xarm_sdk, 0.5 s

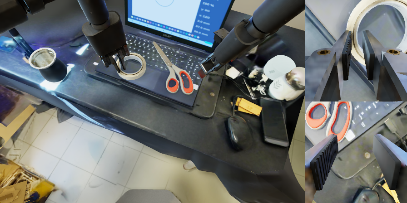R 590 -185 132, 21 12 -97, 50 -87 -1, 42. L 647 83 65, 8 -4 -100, 53 -85 8, 13. Camera 307 -27 546, 41 0 -91, 0 -100 0
right.set_servo_cartesian([590.2, -184.9, 132.2, -179.6, -13.9, 29.6])
right.set_gripper_position(474)
left.set_servo_cartesian([647.3, 83.1, 65.2, 175.4, -2.5, 32.0])
left.set_gripper_position(153)

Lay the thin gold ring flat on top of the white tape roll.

right.set_servo_cartesian([590.1, -184.8, 132.1, -179.7, -14.0, 29.6])
right.set_gripper_position(490)
left.set_servo_cartesian([647.7, 89.7, 67.6, 176.0, -2.4, 32.0])
left.set_gripper_position(184)
